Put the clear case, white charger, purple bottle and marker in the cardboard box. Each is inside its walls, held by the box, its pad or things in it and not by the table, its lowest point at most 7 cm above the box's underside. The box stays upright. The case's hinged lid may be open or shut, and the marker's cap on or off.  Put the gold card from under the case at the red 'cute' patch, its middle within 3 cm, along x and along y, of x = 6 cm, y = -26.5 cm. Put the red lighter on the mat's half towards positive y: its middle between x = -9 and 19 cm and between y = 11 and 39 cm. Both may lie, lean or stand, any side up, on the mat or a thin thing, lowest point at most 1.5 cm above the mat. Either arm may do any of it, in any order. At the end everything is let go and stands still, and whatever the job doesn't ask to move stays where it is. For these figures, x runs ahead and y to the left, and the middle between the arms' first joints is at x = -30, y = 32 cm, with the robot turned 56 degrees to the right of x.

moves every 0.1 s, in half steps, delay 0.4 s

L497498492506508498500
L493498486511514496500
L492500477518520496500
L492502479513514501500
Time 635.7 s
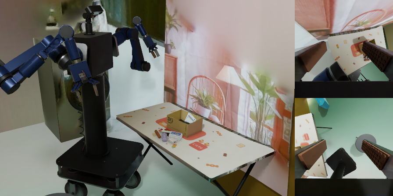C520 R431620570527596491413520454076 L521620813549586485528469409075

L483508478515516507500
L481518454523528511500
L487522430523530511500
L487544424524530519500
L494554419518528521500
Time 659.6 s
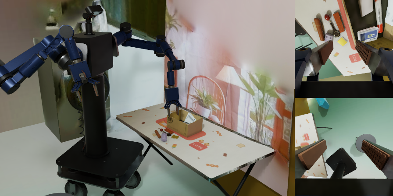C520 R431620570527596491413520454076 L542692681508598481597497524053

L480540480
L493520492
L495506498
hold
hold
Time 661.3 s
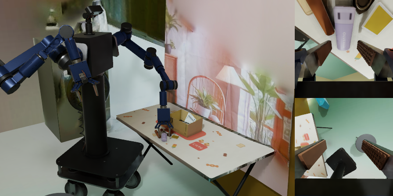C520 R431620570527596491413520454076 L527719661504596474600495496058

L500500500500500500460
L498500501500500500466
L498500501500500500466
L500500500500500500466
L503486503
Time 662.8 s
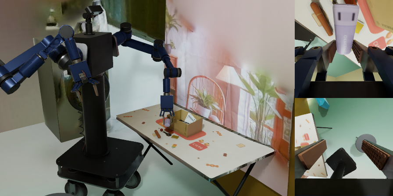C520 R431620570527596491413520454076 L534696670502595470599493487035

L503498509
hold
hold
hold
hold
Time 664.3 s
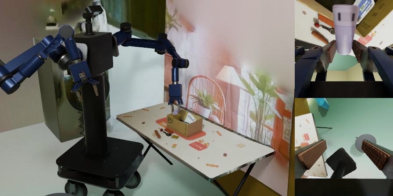C520 R431620570527596491413520454076 L548685685501591459590482461035

L495598508491514493490
L487572499495508498490
L486546492
L489530493
L494520496
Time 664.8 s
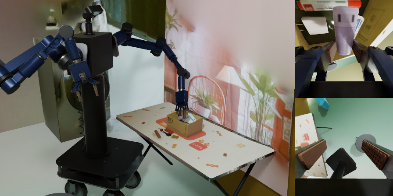C520 R431620570527596491413520454076 L559703697498583444566459437035

L497510499
L498504501
hold
hold
L500500500499500498516
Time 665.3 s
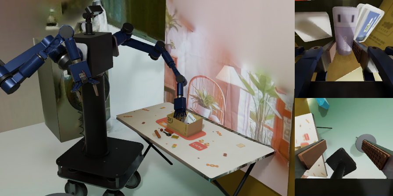C520 R431620570527596491413520454076 L556713695497582443565458436035

L500500500499500498516
L498500501500500500514
L500500500500500500505
hold
hold
hold
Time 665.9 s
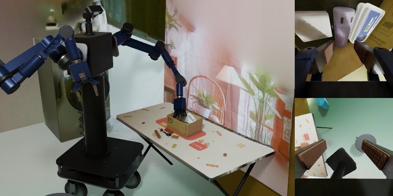C520 R431620570527596491413520454076 L556713695498582442565457437046

L502482499502502499500
L504466499
L505428492505512483500
L503394486508522469500
L481404473514536452500
L482450479512528464500
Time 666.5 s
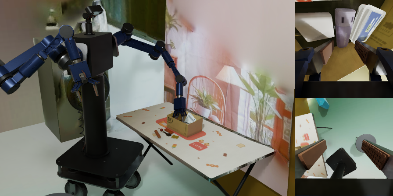C520 R431620570527596491413520454076 L556712696497582443564458436048

L469450469515536454500
L448472462530552436511
L431490446536562429511
L424526443542562435514
L422556446546560440509
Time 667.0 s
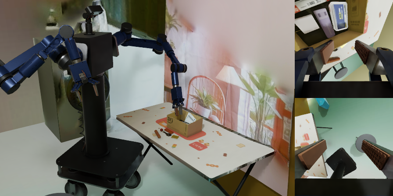C520 R431620570527596491413520454076 L553693692512587452532451419048

L435584458538548454506
L450602469531536467500
L474578486519518482500
L483546494506504498500
L497522497
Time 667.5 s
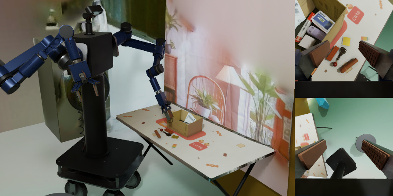C520 R431620570527596491413520454076 L538698680543585470462487408064

L499502498
hold
hold
hold
hold
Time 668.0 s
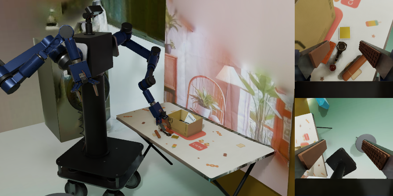C520 R431620570527596491413520454076 L534712678550583475451503413065

L514510493
L529520485
L541530478499496496500
L546538474496494495500
L532536482
L518530491
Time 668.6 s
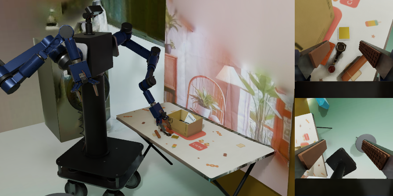C520 R431620570527596491413520454076 L535714677550583474451503413065

L508522493
L503518497
L500508500500500500495
L500502500502500499495
L500500500500500500492
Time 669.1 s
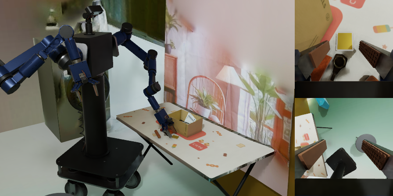C520 R431620570527596491413520454076 L544722672552581474453502412065

L500500500500500500492
L500500500
L500500500500500500504
L497500503502500499506
hold
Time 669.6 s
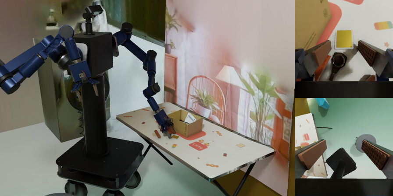C520 R431620570527596491413520454076 L543723672552582475453503412058

hold
hold
hold
L500500500500500500495
L500500500500500500495
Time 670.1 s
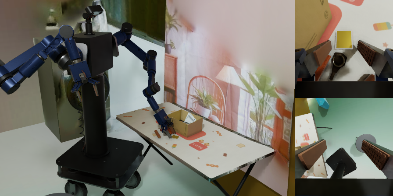C520 R431620570527596491413520454076 L543722672552581475453503412059

L500500500500500500492
L500500500500500500492
L500500500500500500492
L500500500500500500492
L500500500500500500492
L500500500500500500492
L500500500500500500492
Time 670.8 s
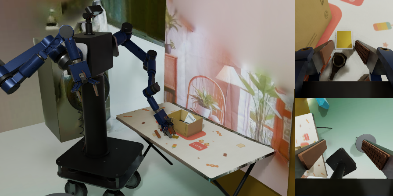C520 R431620570527596491413520454076 L543722672552581475453503412047

L500500500500500500495
L500500500500500500506
L500488496
L501474491
L513456478
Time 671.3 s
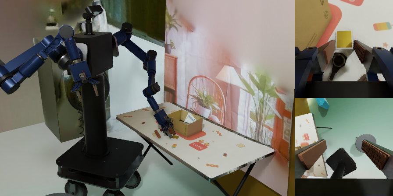C520 R431620570527596491413520454076 L543722672552581475453503412043

L527440462
L546440445495508498500
L559446435492516495500
L551464453493514492500
L538480469493510494500
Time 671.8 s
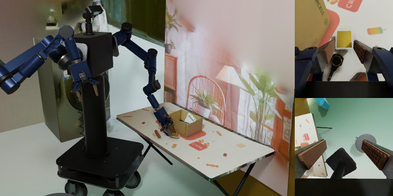C520 R431620570527596491413520454076 L544716669552582475452503412043

L518494485497506497500
L506498498
hold
hold
hold
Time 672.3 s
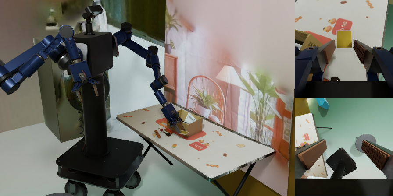C520 R431620570527596491413520454076 L555706657552578465443501418043

hold
L518496485497506497500
L536492470493512494500
L559506459487522488500
L576518451482530481500
L553544476486522486500
L532568501492514490500
L512556508496506495500
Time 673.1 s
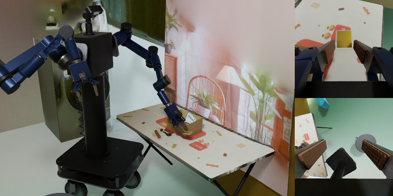C520 R431620570527596491413520454076 L561704651552574457437500422043

L500536511
L500520506
L500512504
L499506503
hold
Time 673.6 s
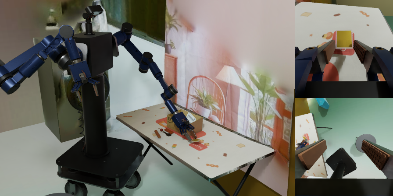C520 R431620570527596491413520454076 L572716648552564443426500432043

hold
hold
L499500498500502500514
L499500498500502500514
L501502502500498500511
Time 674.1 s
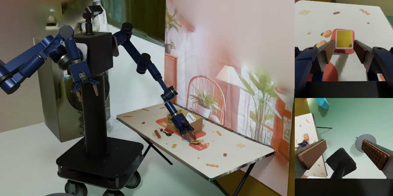C520 R431620570527596491413520454076 L572717648552564443426500432043

hold
hold
hold
hold
L500496500
